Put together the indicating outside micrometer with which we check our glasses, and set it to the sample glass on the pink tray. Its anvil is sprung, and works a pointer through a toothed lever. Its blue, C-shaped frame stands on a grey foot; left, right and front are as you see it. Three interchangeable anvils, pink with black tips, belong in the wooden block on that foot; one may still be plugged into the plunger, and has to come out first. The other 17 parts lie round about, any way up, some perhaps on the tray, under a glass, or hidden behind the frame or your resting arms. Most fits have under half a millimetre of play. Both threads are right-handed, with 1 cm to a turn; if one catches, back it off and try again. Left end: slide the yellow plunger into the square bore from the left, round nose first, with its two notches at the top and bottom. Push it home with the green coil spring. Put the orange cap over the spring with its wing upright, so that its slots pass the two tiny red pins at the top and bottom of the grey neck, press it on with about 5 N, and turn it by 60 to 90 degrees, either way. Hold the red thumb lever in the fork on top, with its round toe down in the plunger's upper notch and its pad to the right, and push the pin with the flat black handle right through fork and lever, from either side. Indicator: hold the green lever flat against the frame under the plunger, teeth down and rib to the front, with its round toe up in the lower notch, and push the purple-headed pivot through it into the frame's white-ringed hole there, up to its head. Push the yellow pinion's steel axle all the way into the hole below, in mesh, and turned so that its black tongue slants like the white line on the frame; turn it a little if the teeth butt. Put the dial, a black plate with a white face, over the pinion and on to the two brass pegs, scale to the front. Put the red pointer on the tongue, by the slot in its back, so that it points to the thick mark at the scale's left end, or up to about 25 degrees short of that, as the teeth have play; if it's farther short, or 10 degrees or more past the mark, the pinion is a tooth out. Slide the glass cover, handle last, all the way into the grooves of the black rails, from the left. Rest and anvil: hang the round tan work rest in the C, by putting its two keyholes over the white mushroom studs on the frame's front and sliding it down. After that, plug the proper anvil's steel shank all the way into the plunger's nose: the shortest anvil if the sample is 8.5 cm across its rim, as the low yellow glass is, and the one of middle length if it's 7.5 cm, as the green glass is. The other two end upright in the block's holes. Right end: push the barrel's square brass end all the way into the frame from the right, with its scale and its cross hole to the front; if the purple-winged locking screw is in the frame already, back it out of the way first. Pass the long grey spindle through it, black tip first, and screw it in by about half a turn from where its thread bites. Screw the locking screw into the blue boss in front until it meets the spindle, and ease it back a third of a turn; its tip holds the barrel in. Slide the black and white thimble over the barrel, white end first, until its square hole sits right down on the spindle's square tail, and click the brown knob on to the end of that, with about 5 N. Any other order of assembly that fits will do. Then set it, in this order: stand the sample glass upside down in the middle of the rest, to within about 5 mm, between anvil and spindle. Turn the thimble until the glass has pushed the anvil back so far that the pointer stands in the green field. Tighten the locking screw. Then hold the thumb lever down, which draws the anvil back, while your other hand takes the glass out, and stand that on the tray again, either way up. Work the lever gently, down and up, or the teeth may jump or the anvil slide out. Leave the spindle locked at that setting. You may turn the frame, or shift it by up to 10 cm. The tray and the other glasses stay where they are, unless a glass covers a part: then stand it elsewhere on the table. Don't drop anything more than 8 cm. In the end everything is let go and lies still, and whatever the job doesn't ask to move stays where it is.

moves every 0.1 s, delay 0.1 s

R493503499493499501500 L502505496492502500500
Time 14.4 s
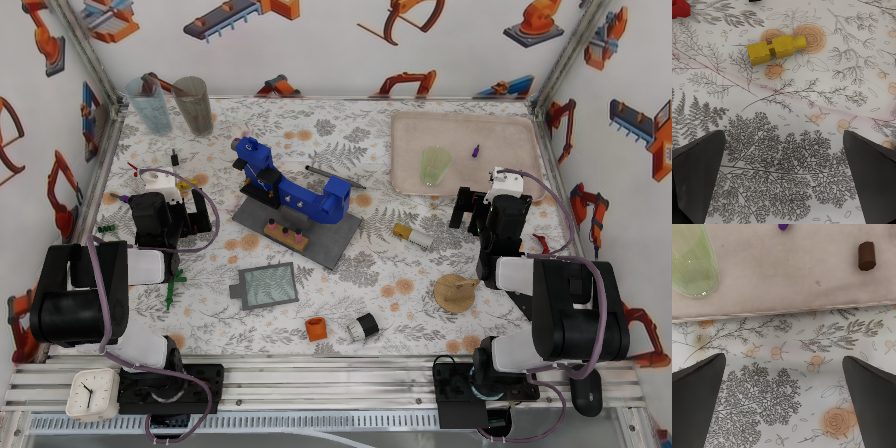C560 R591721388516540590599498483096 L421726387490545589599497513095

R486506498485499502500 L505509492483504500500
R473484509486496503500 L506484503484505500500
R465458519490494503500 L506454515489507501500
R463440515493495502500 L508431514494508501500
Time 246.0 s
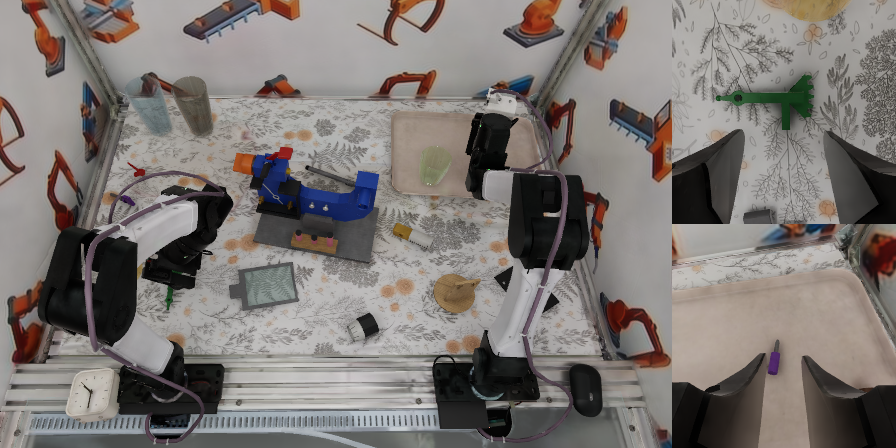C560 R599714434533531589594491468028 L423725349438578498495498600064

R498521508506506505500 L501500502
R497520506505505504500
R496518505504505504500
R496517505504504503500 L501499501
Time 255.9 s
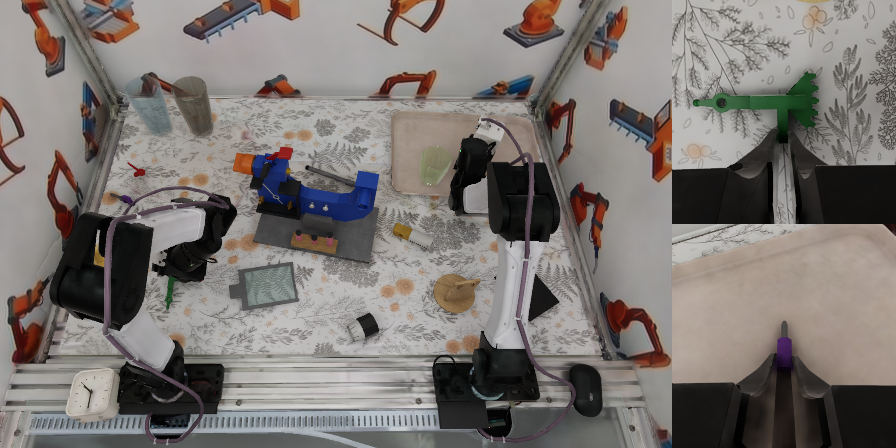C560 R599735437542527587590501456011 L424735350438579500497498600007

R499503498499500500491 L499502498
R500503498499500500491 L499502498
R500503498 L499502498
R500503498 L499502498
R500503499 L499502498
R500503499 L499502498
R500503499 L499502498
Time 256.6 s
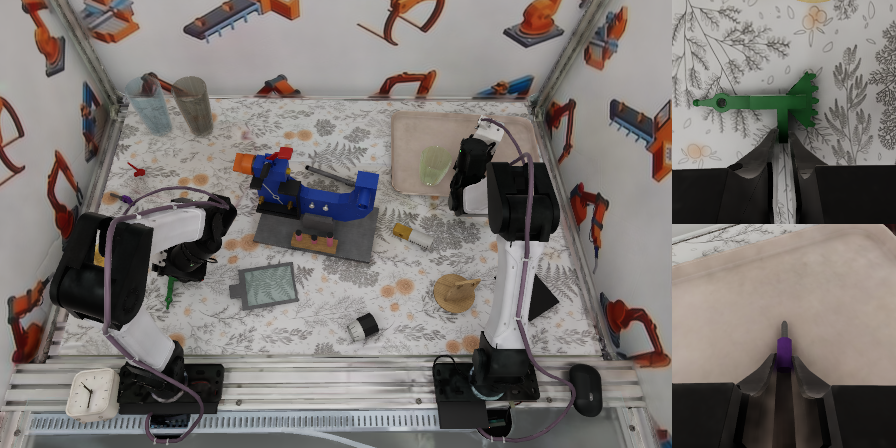C560 R599735437542527587590501456011 L424735350438579500497498600007

R500503499 L499502498
R500503499 L499502498
R500502499 L499502498
R500503499 L499502498
R500502499 L499502498
R500502499 L499502498
R500502499 L499502498
R500502499 L499502498
R500502499 L498495493498499501493
R500502499 L496488488495499502493
R500502499 L495475482491504499493
R500502499 L494462475488508497493
R500502499 L496461479489509496493
R500502499 L496457478491513494493
R500502499 L495456476492517492493
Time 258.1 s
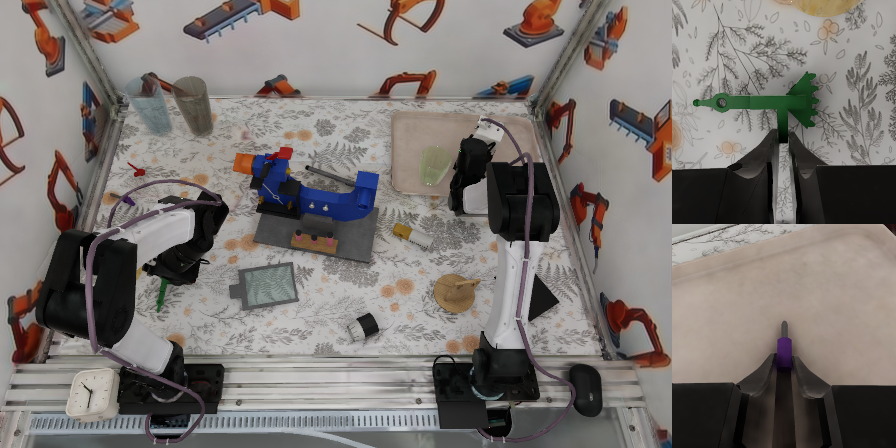C560 R599735437542527587590501456011 L422729345440580498503505600007

R500502499 L495462478494514492493
R500502499 L498467481497517493493
R500502499 L501475483498520493493
R500502499 L505482486499524493493
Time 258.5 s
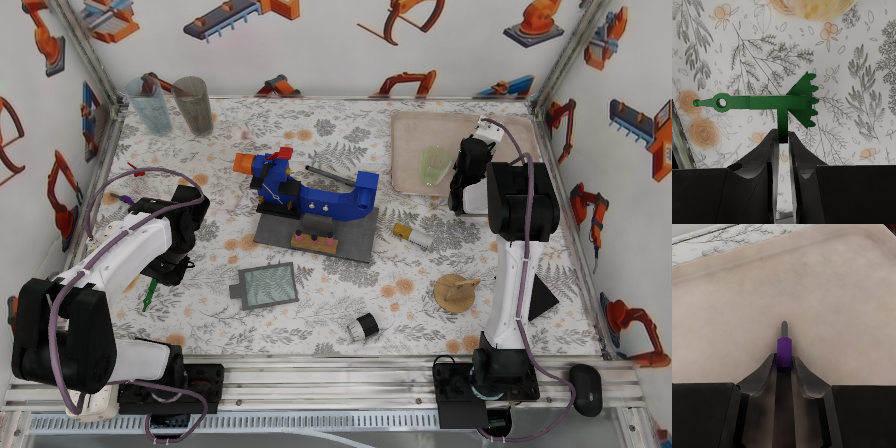C560 R599735437542527587590501456011 L421719342447584506517504598007

R500502499 L508488487499525493493
R500502499 L512496492498527493493
R500502499 L515499499500528493493
R500502499 L518500506502529493493
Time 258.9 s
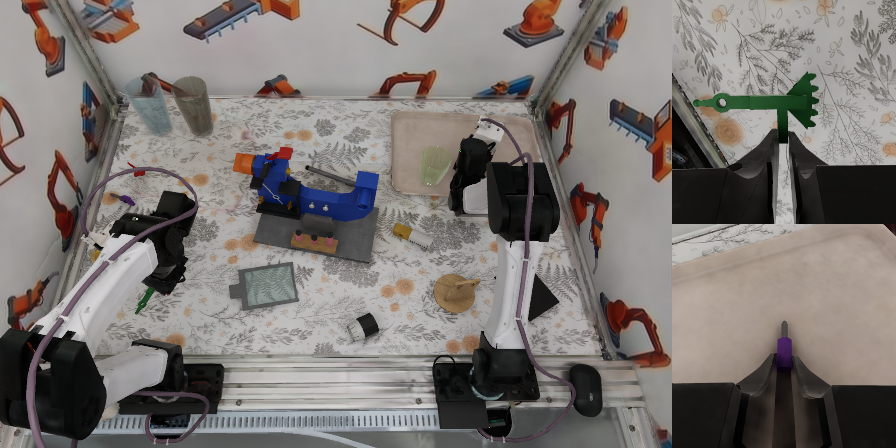C560 R599735437542527587590501456011 L423717337456588516542505590007

L520500511505529493493
R500502499 L520500513506529494493
L521500515507529495493
L522499516508530496493
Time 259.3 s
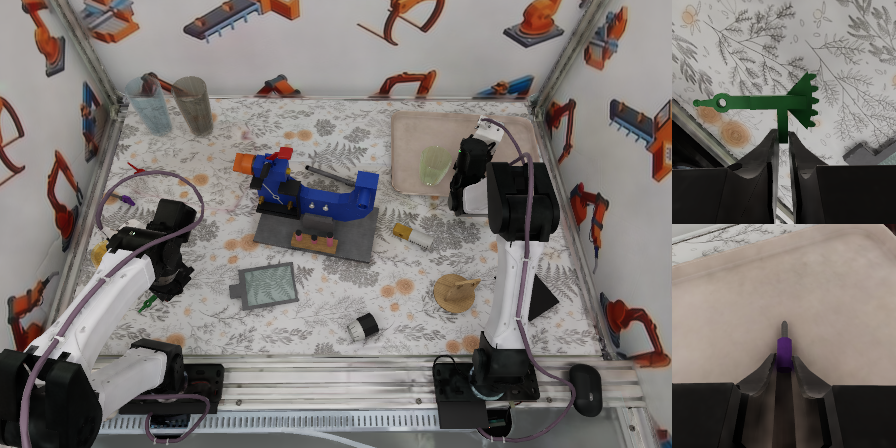C560 R599735437542527587590501456011 L427719336466591525564503576007

L522499517509530496493
L522498518510530496493
R500502499 L522496518511530497493
L523495519512530497493
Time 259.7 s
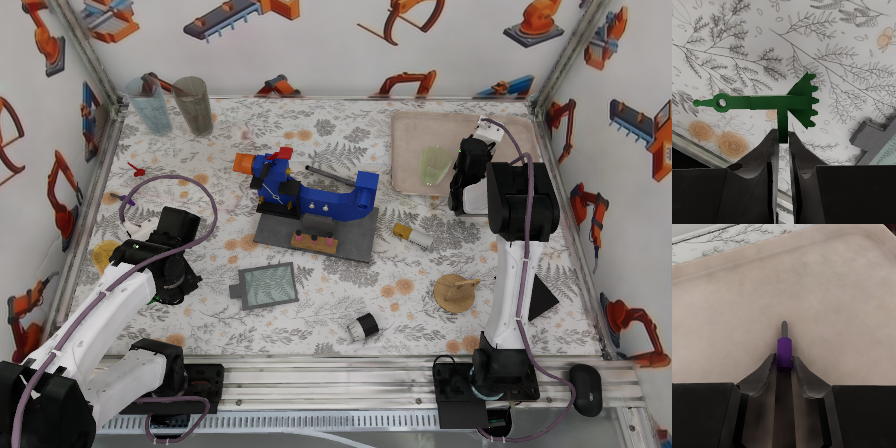C560 R599735437542527587590501456011 L431722337476591535583501556007

L523494520512530497493
L523493520513529498493
L524492520514529498493
L524491520515530498493
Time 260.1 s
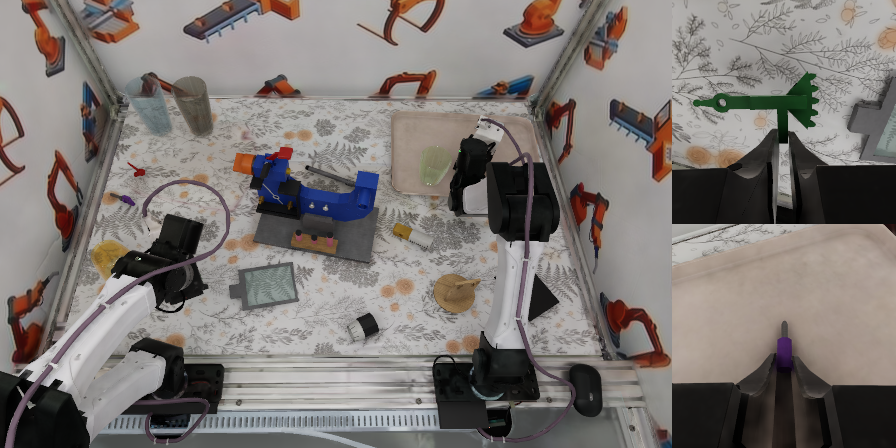C560 R599735437542527587590501456011 L435724338486589544595499531007

L524489521515529498493
L524488522516529499493
L526487522516529499493
L526486521517529499493
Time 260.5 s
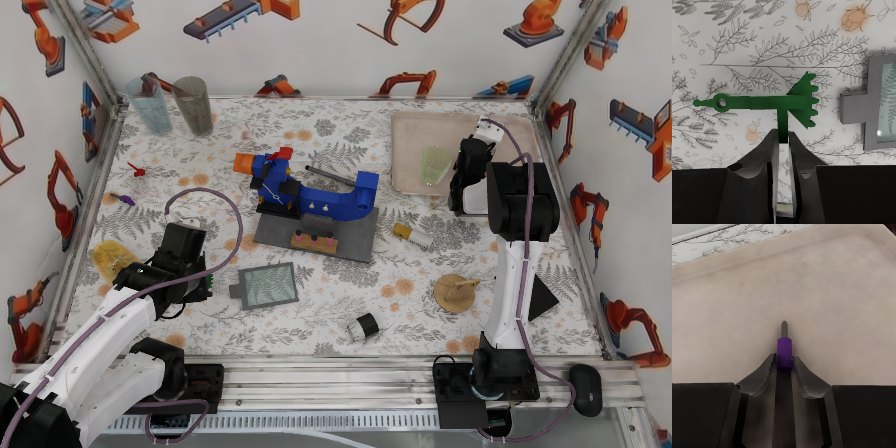C560 R599735437542527587590501456011 L438725340496586550600500509007

L526485521518529499493
L526484521519529500493
L527483521520529500493
R500497499498500500490 L528481521521528500493
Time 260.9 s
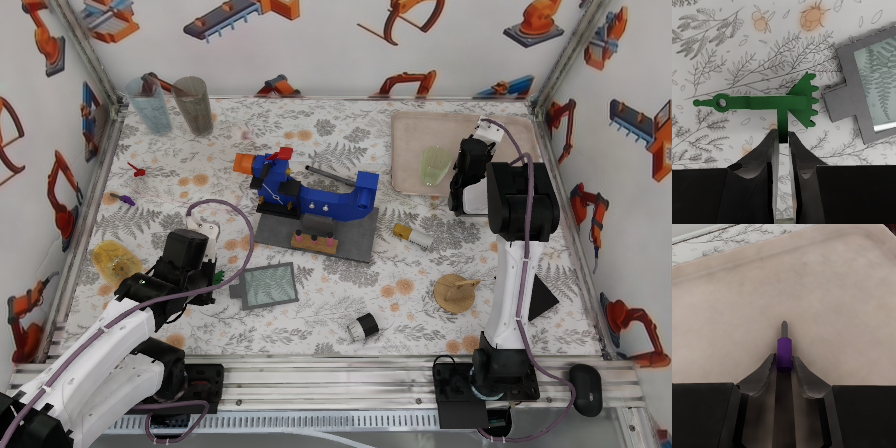C560 R599735437542527587590501456011 L443726341508581557598504479007

R500495497496500500490 L528479522521528499493
R503481499497499500490 L527478522521525499493
R506466501497499500490 L525477521520522499493
R508455504 L524476520520520499493
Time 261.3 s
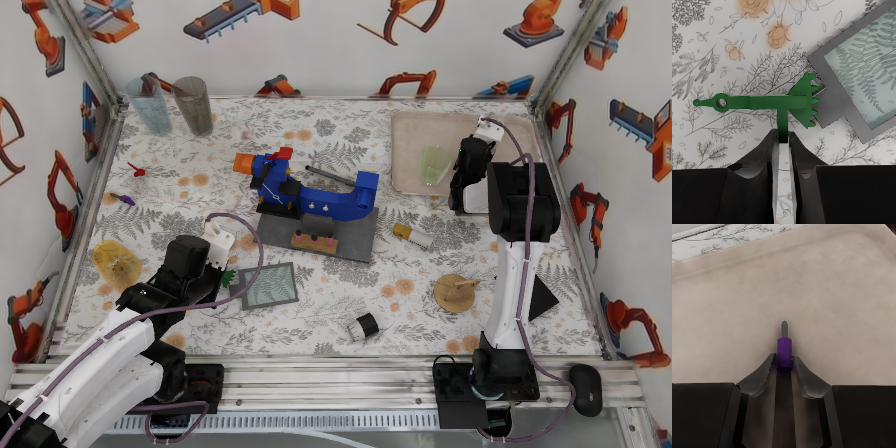C560 R599735437542530586590500456011 L446726343518577562591511461007

R512443509502499501490 L524474519520519498493
R518431514506499501490 L524474519520518498493
R517433517509500501490 L522475518517514496493
R519420522513501500490 L522475517517514496493
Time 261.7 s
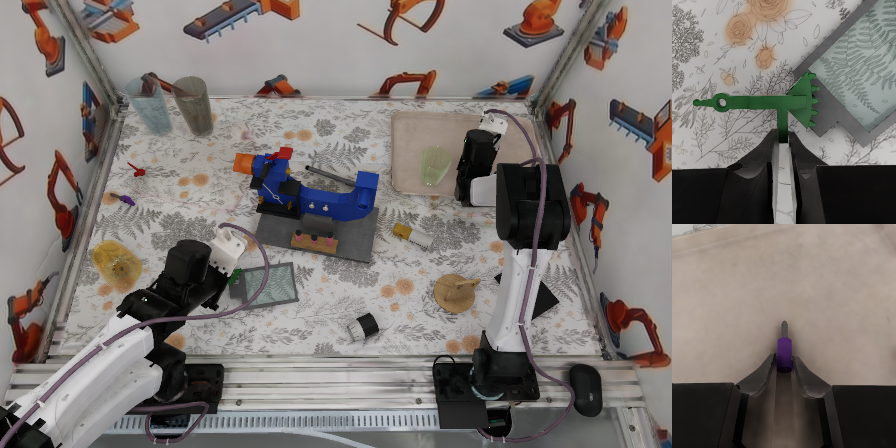C560 R600734433539542582591496458011 L449726344525572565583518448007

R513421525517500500490 L519475516515510495493
R510422526519500499490 L518476514513508494493
R508424526521500499490 L516476514511506494493
R507425527521501499490 L516477513510505493493
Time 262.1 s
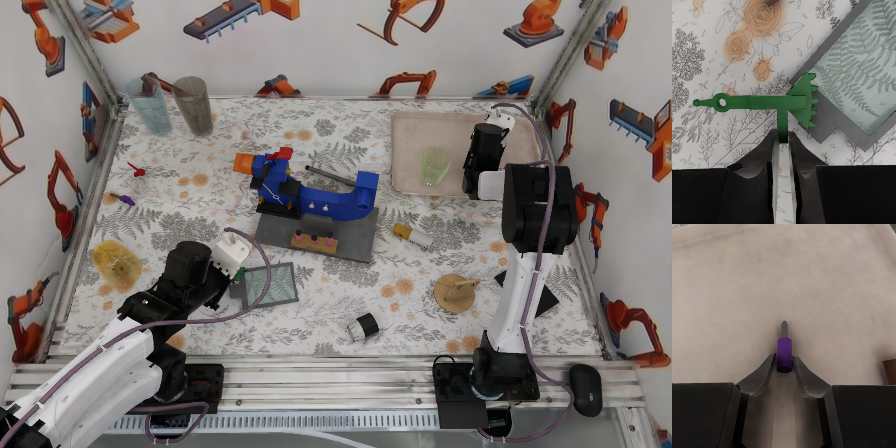C560 R602733432539547579591495459011 L450725345528569567579522443007

R508424528522501498490 L515478512510504493493
R508422529523501498490 L515477512510504493493
R508427526522501498490 L513479511509503494493
R508438521518501499490 L510483510508503496493
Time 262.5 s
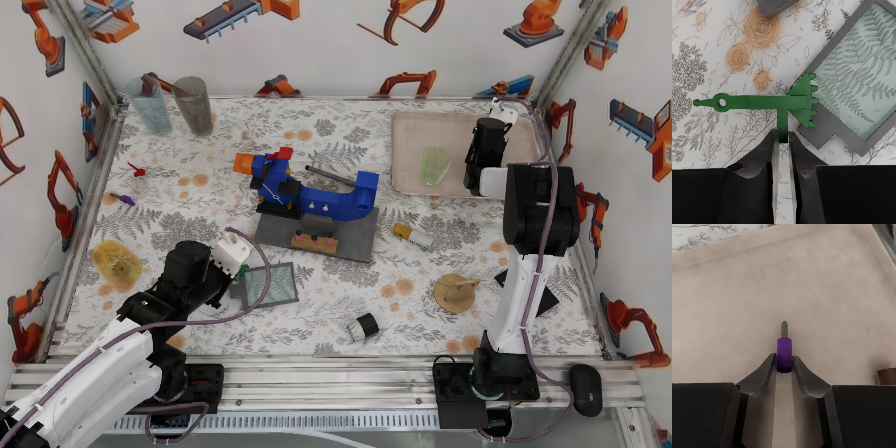C560 R603723436539541582591498458011 L453722346532565569578523442007

R510445513513500499490 L510485510509507499493
R511453505507500500490 L511486510511510501493
R512457500503499501490 L512487510512512503493
R506457495501499502490 L512489510513513504493
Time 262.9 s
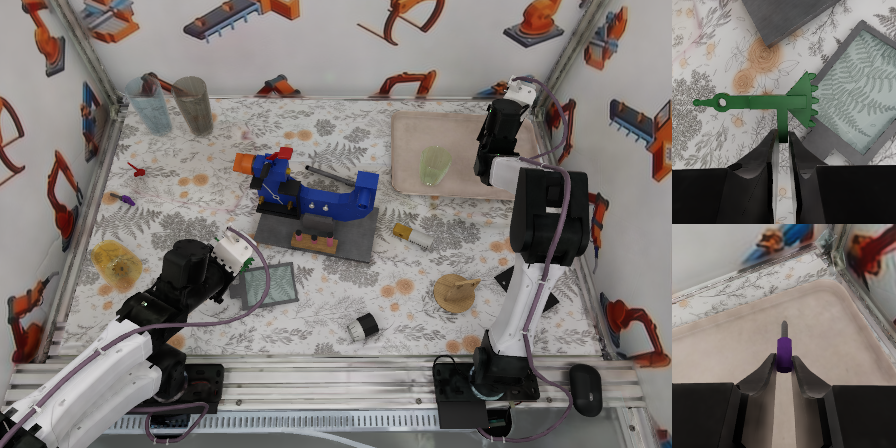C560 R607708439541532586590502457011 L455719349537559571575527439007

R499459492501499504490 L511493510513513505493
R493463489500499505490 L511495509512513505493
R493477492499499504490 L508496507509510504493
R483482492499499506490 L509493509511511504493
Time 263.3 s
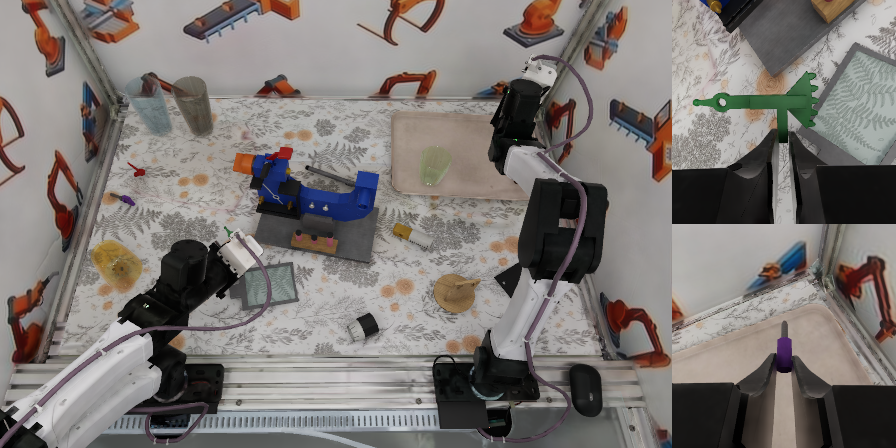C560 R608692437540529587590505457011 L458716352544551573565537434007

R472486491499500508490 L510495511512512505493
R467487491500500509490 L509497511512512506493
R457484493502499508490 L509496512512512506493
R454484494503500508490 L508493513513511506493
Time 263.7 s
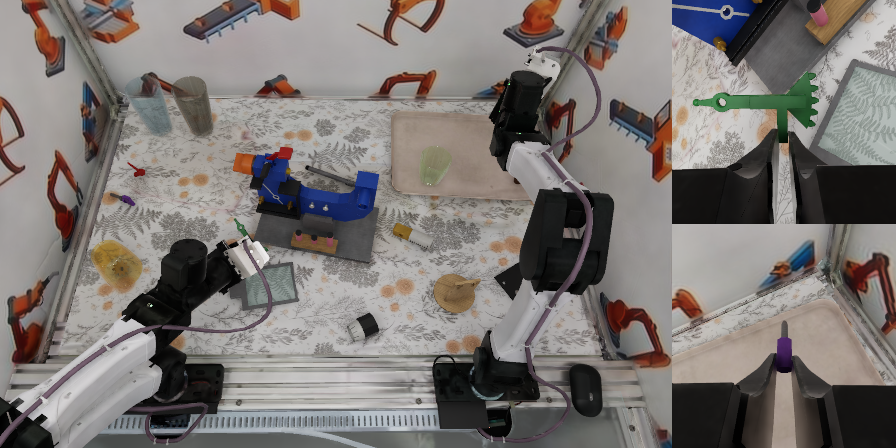C560 R603686434537532587590511458011 L462714354552545573555548431007

R454487494503501508490 L507491515513510505493
R464492495502502506490 L505494512511508504493
R466495493502503506490 L504494512511508505493
R465496491503503506490 L505494513512508505493
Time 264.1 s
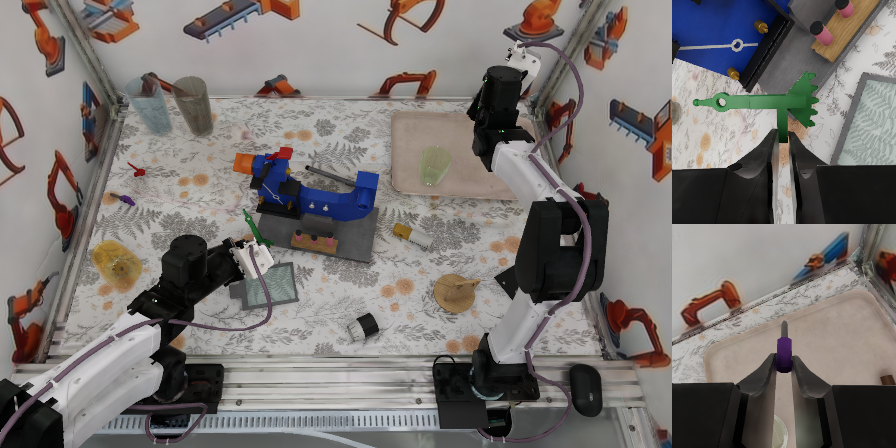C560 R589682432532533589591518461011 L464712358557540572545558432007

R459496489503503507490 L505494515513509506493
R466498490502502506490 L504496512510507504493
R467504487501503506490 L503495512511507505493
R468508484500503506490 L502493512512507505493
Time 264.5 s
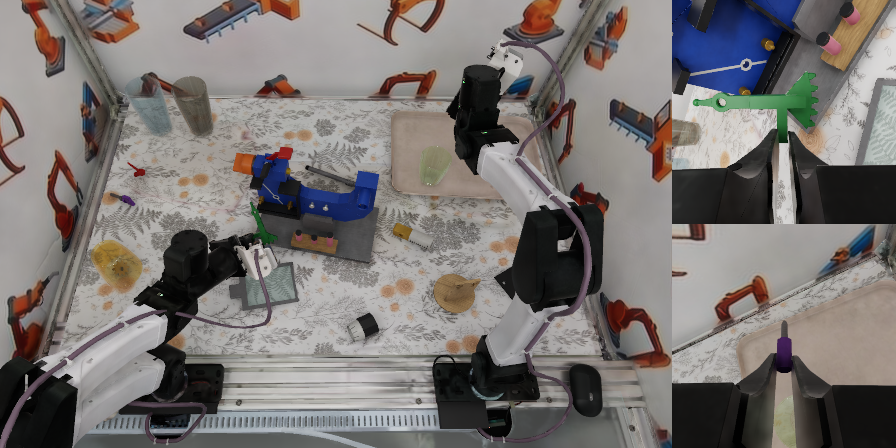C560 R576678430528531591590525464011 L466711362562535570535567435007

R461510480500503506490 L502493515514507506493
R469512483499503504490 L501495511511505505493
R471513481499503505490 L501494510511506505493
R472514479499504505490 L501493510513506505493
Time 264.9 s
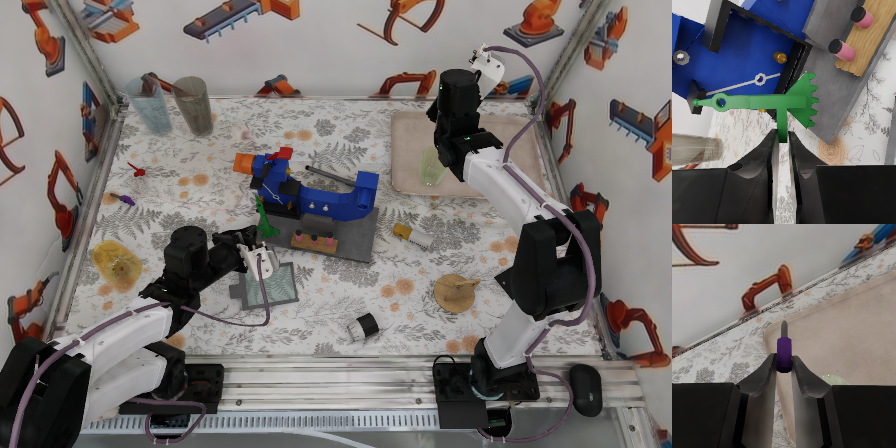C560 R565676426525530592589531466011 L467709365564531570528575440007

R466514475499503506490 L500494512514506506493
R472513480499503504490 L500497509510505505493
R474513478499503504490 L499495508511505505493
R475514476499504504490 L500494508513505505493
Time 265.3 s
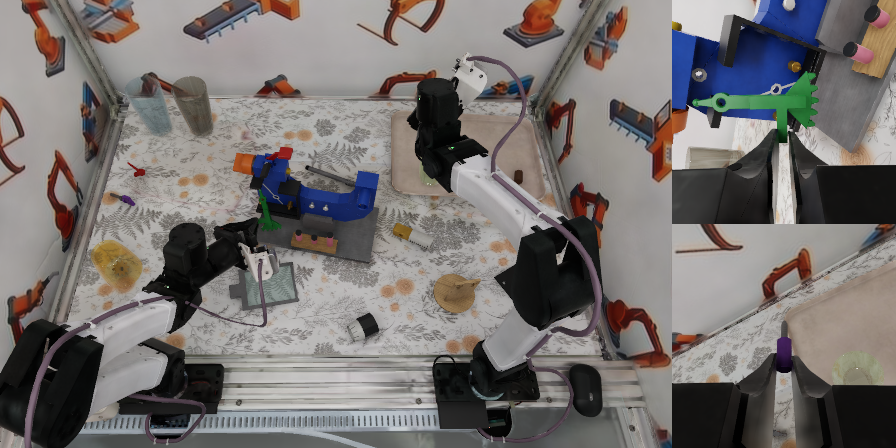C560 R554675420522530593587536468011 L468707368567527569521583448007

R469514471499503505490 L500495509514505506493
R474513476499502504490 L499498507511504505493
R477513475499503504490 L498496506512504505493
R478514473499504504490 L498495506513504506493
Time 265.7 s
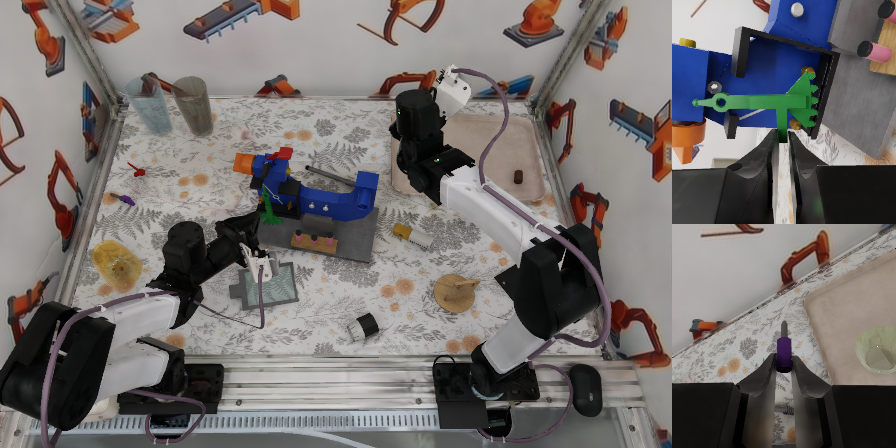C560 R544674414519529594586542470011 L469706370570522568514589457007

R472514468499503505490 L498496506514505507493
R477514473499503503490 L498498505510504505493
R481513473499503503490 L498497504511504506493
R483514470500504504490 L498497504512504506493
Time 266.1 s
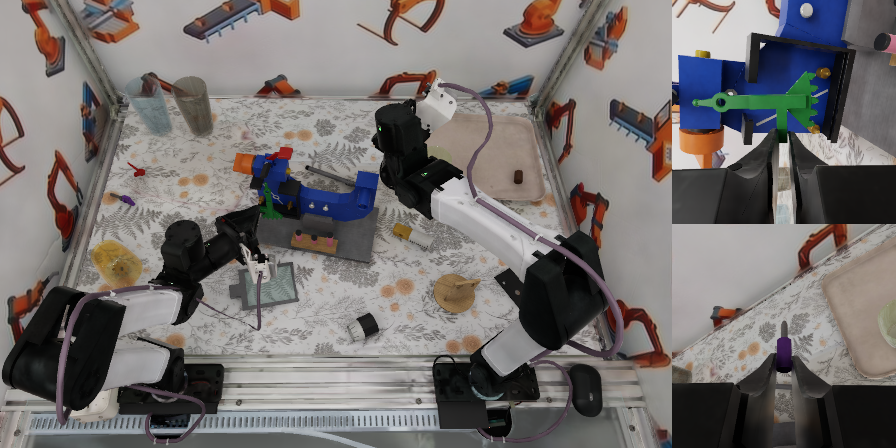C560 R535673406515529595583548472011 L469704372572517567507595468007

R477514464500503504490 L498497504513504507493
R482513471500503503490 L497500503510503505493
R485512471500503503490 L497498502511503505493
R487514469500503504490 L497498502512503506493
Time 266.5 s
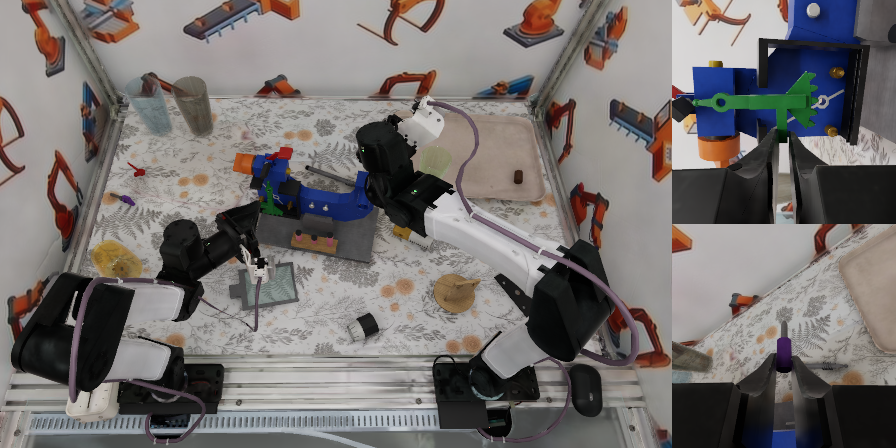C560 R526672397512527595580555475011 L469702374574512566500598481007

R482514462501502504490 L496499502513503507493
R485514469500502503490 L496500501510502506493
R485515472501503503490 L496500500511502506493
R484517472501504503490 L497499500512503507493
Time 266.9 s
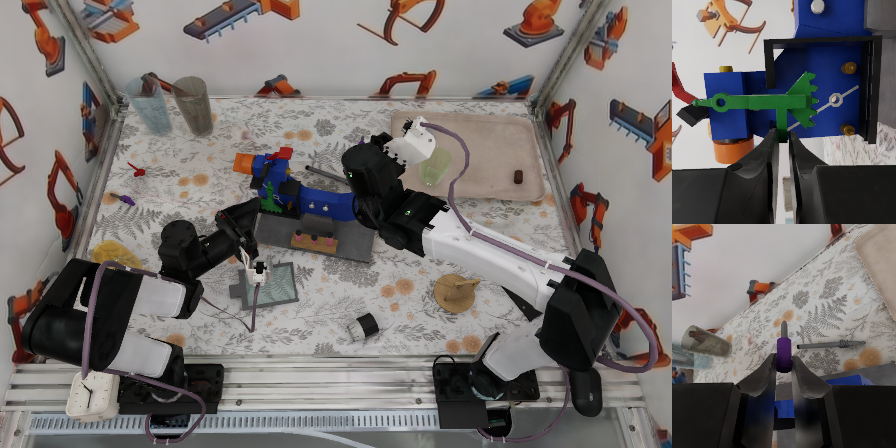C560 R519671387507526596576561478011 L469700375576508564494600494007

R478518466501503503490 L496500500514503507493
R472519467502502503490 L495505501508502506493
R472521472502503503490 L494510501503500504493
R470525476501503502490 L493513501498499502493
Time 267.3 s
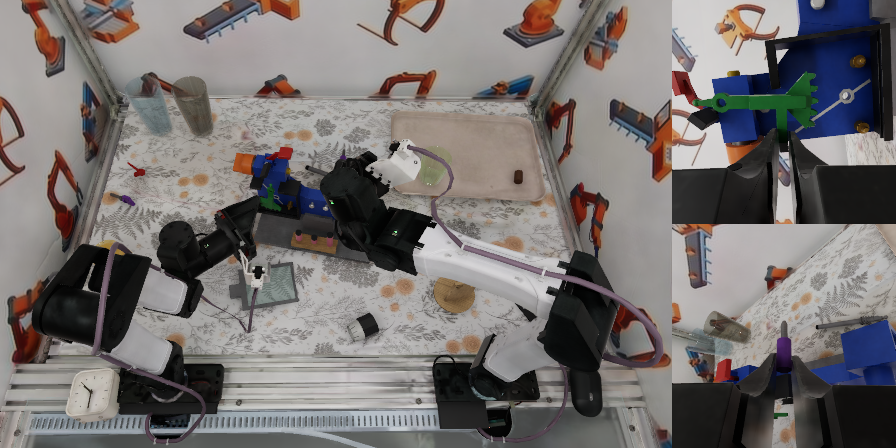C560 R510670378502523597572567482011 L469700375578506563489599504007

R476527483500504500490 L493516501496498502493
R471528488500504499490 L494514501496498501493
R467524492501504499490 L495512500497498501493
R460524492502503500490 L495512500496498501493
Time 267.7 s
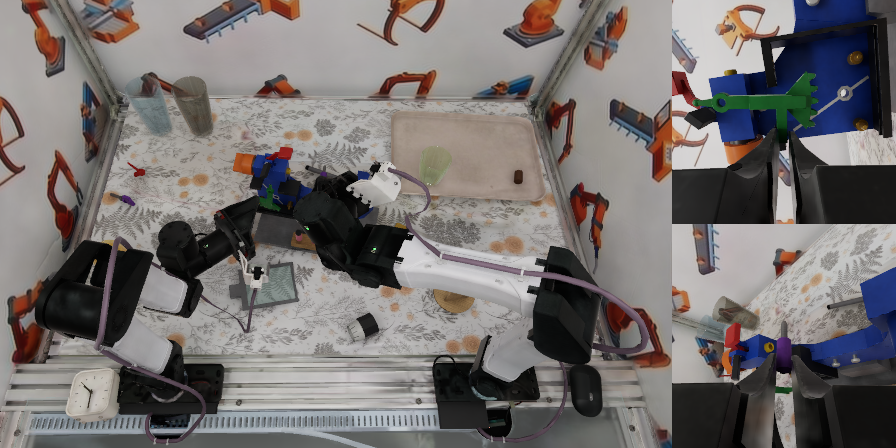C560 R501674373501523597570570483011 L468701376578506563488599505007

R468524492501502498490 L495511500496498501493
R469527493501503498490 L495509502498498500493
R467527494502503500490 L495507503499499500493
R463531493502503499490 L496505505501499500493
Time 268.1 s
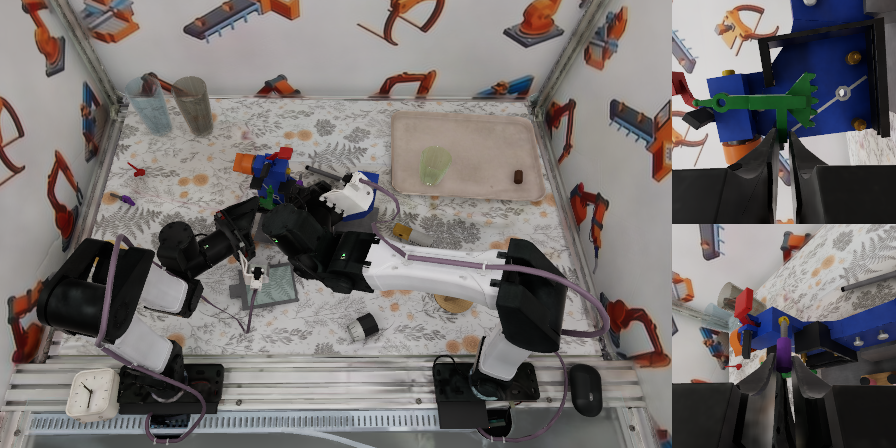C560 R490679371499523597569571484011 L468702376577507563488599505007

R470532493502503498490 L497501504
R475529493503503499490 L498506506
R479525494503503500490 L498510508500499500493
R480523494503503500490 L497513510498499500493
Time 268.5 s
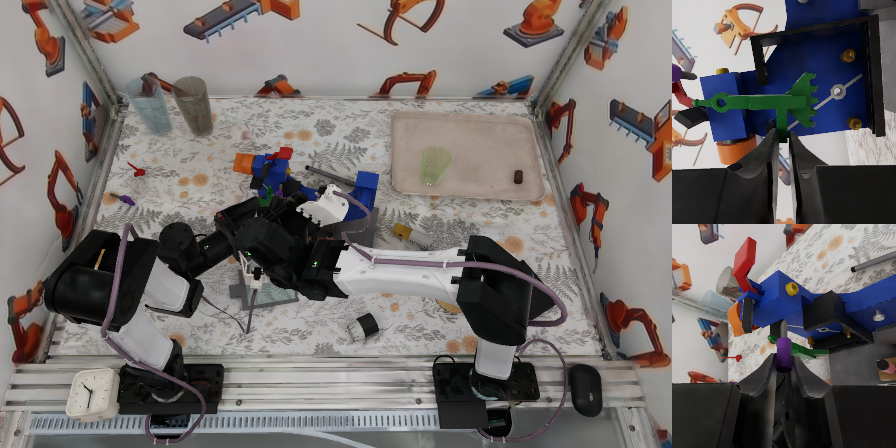C560 R481685369498523597569570484011 L468704376577507563488599505007

R481523493503503499490 L497508511
R484522493503503499490 L497503511
R487521494503503499490 L498503510500499499493
R489520495502503499490 L498503509
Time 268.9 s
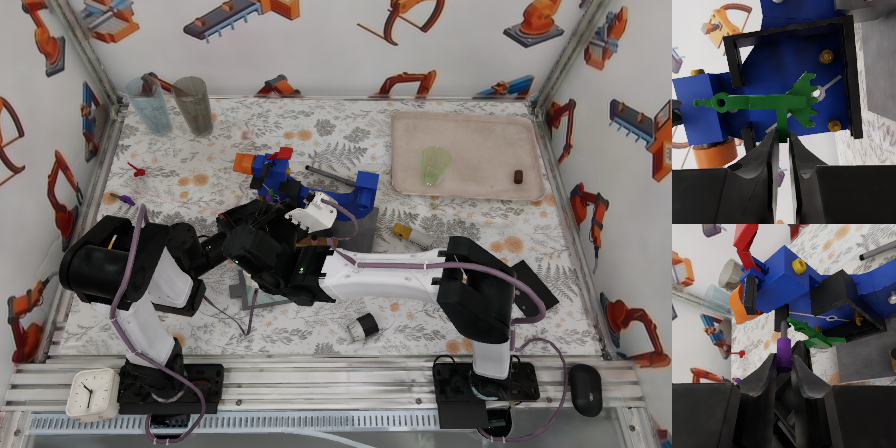C560 R475688368498522597568572485011 L468709378577509563487599502007

R489520495502503498490 L497502509
R489520494502503498490 L497504509
R490523493502502497490 L497505508499499500493
R492523493502502496490 L498504507
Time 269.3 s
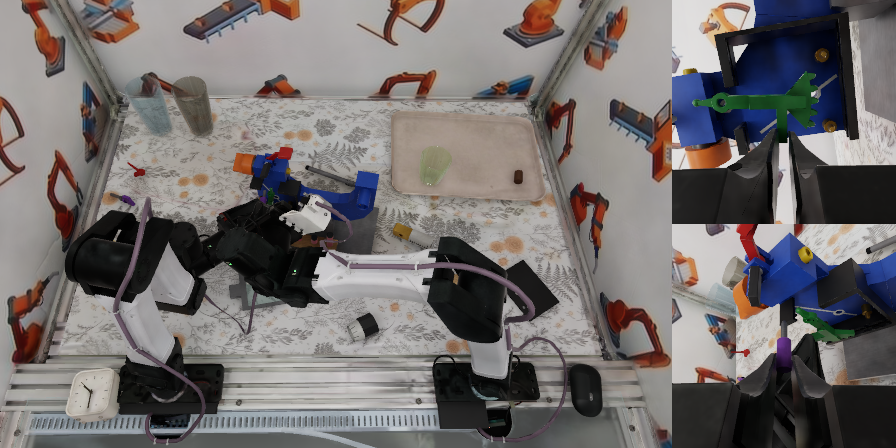C560 R473689368498522598567573485011 L468709379577508563487599503007

R495521495502503496490 L498502507
R496519495502503496490 L498502506
R497517496502503497490 L498502506
R497517495502503496490 L498502505
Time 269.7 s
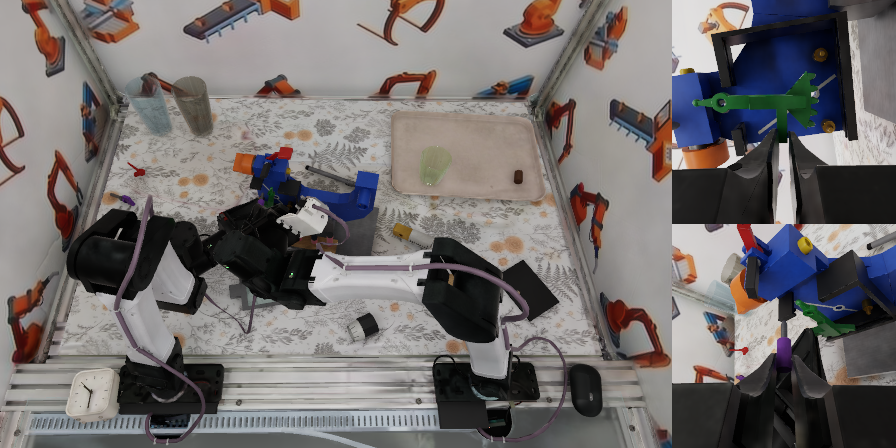C560 R472690367498522598567573485011 L468710379577509563487599503007

R497518495502503496490 L498502505
R498516496501502497490 L498502504
R500509498 L498501503
R502501500
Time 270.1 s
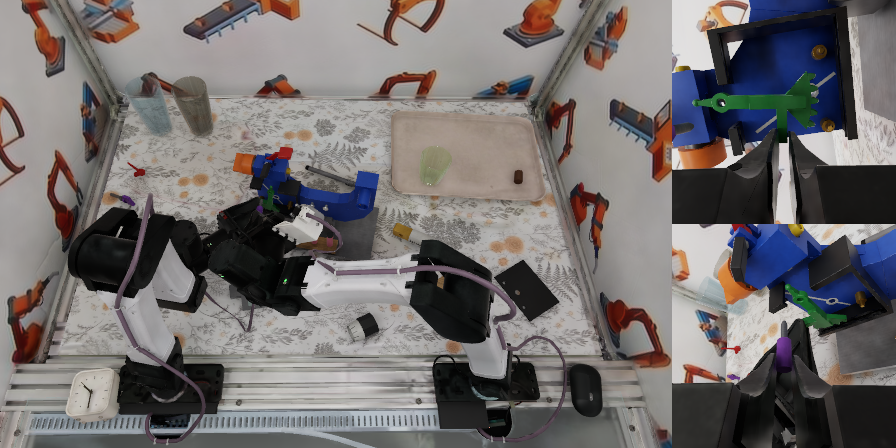C560 R471694366500521598569571485011 L467710380577509564487599502007

R502499501
hold
hold
hold
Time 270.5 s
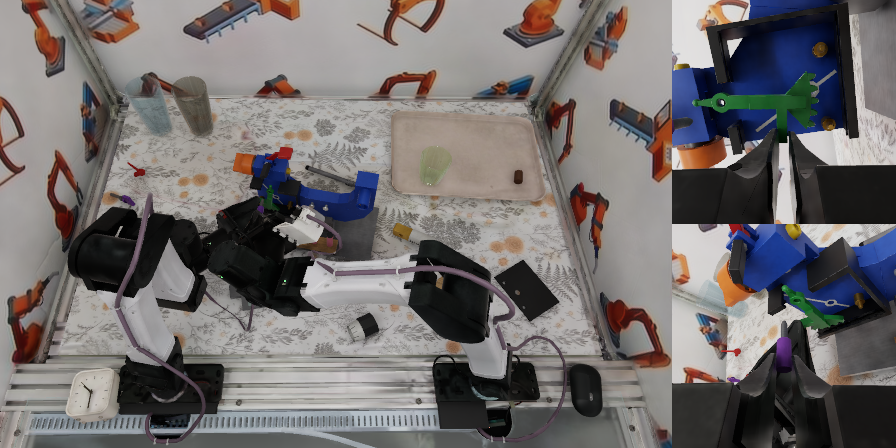C560 R471694366501520598569571485011 L467710381577508564487599503007

L500502503
L499503506499499499493
L500503509
L500503510
L500500508
L500501508
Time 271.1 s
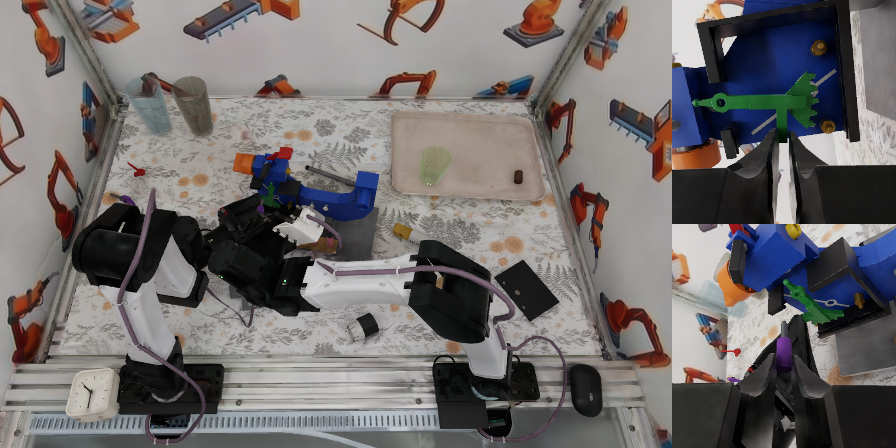C560 R471694366501520598569571485011 L467710383577508564487599503007

L500502507
L500502509
L500504507
L500504507
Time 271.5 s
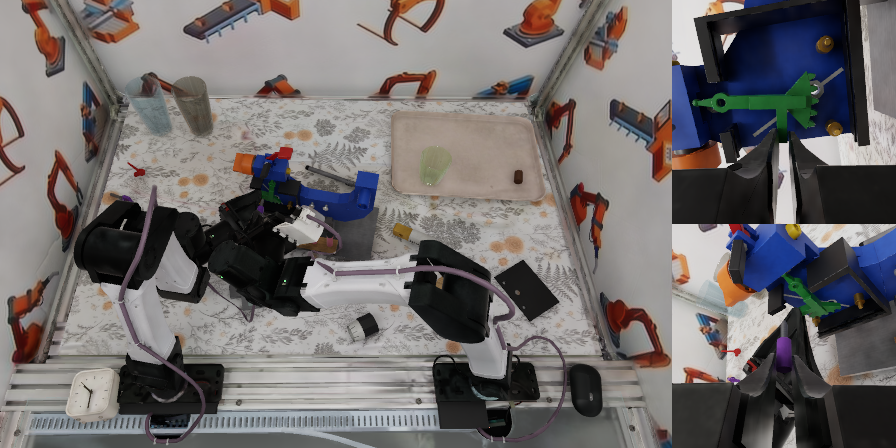C560 R471694366501520598569571485011 L468710386577507564487599504007

L500504506
L500504505
L500504503
L499504502497498500493
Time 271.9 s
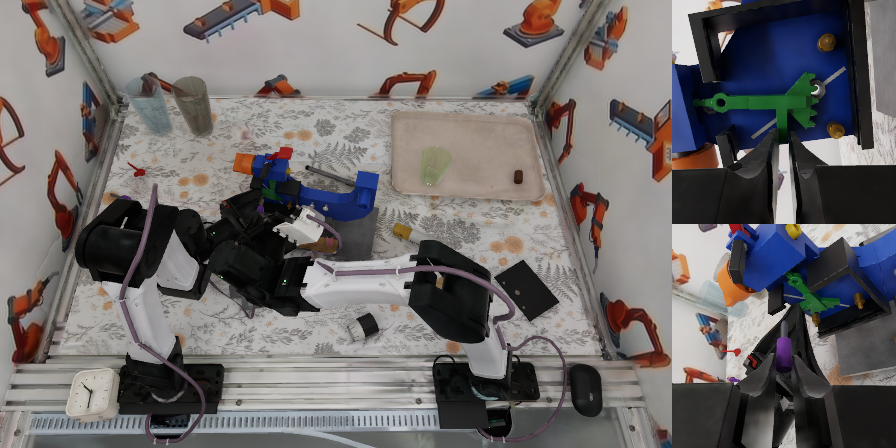C560 R471694366501520598569571485011 L468710387577507564487599504007

L499504502
L499504502497498500493
L499504502
L499503501
L499502501
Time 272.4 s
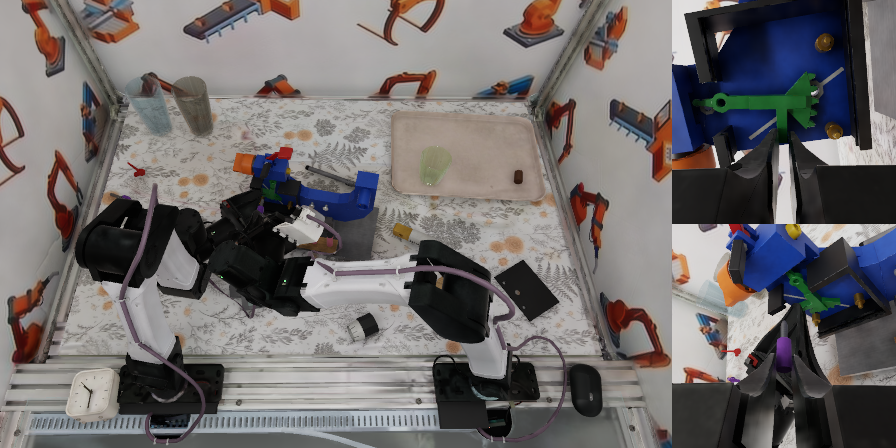C560 R471694366501520598569571485011 L468710387576508564487599503007

hold
hold
L500498500
L501497499
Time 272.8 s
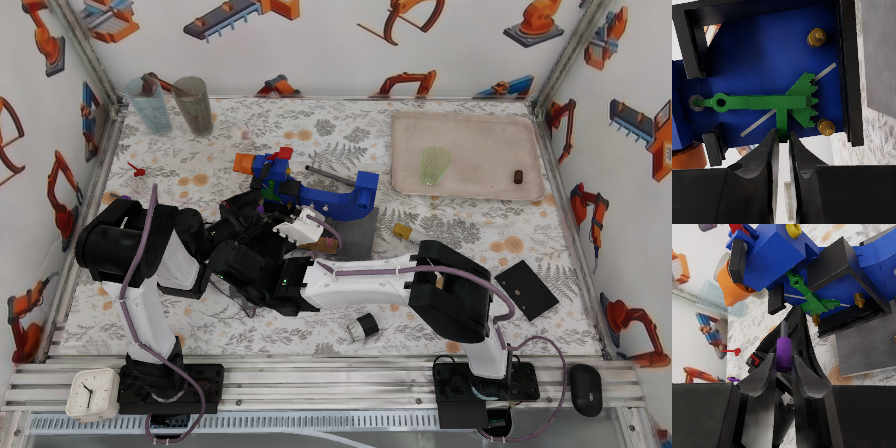C560 R471694366500520598569571485011 L467711388575510566487599501007

L501497499
L501497499
L501497499
L501497499
L501498500
L501499500499500500493
L502498500
L503497499
